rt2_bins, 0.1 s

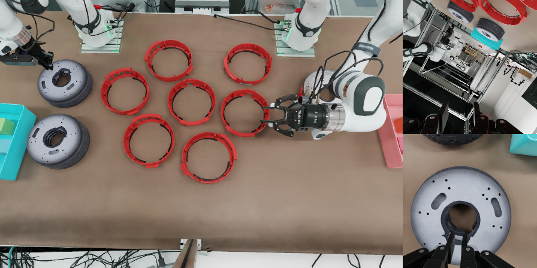R 271 -642 161, -1 0 -100, -1 -100 0, 13. L 576 222 366, -2 -100 1, 87 -2 -50, 38. Camera 881 24 1056, -33 0 -95, -1 100 0

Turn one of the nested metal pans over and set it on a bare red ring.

0 129 128 121 128 128 128 214 131 122 127 128 128 128 145
